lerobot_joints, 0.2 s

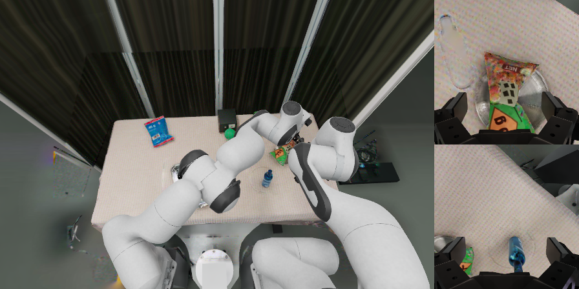R joints 1 -42 -19 -157 -14 116 85, 311 -357 282, 1 0 -100, -68 73 0, 85. L joints -52 56 8 -62 -11 138 -35, 580 -380 140, 21 -28 -94, -79 -61 0, 78. Camera -102 -14 1135, 54 1 -84, 2 -100 0
{"right_j1.pos": 1.0, "right_j2.pos": -42.1, "right_j3.pos": -19.1, "right_j4.pos": -156.8, "right_j5.pos": -13.8, "right_j6.pos": 115.9, "right_j7.pos": 85.1, "right_grip.pos": 100, "left_j1.pos": -52.3, "left_j2.pos": 55.8, "left_j3.pos": 7.7, "left_j4.pos": -62.1, "left_j5.pos": -11.3, "left_j6.pos": 137.9, "left_j7.pos": -34.6, "left_grip.pos": 91}

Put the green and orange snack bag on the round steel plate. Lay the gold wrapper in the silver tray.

{"right_j1.pos": 1.0, "right_j2.pos": -42.1, "right_j3.pos": -19.1, "right_j4.pos": -156.8, "right_j5.pos": -13.8, "right_j6.pos": 115.9, "right_j7.pos": 85.1, "right_grip.pos": 99, "left_j1.pos": -52.5, "left_j2.pos": 54.4, "left_j3.pos": 7.7, "left_j4.pos": -63.7, "left_j5.pos": -11.2, "left_j6.pos": 136.9, "left_j7.pos": -34.5, "left_grip.pos": 92}
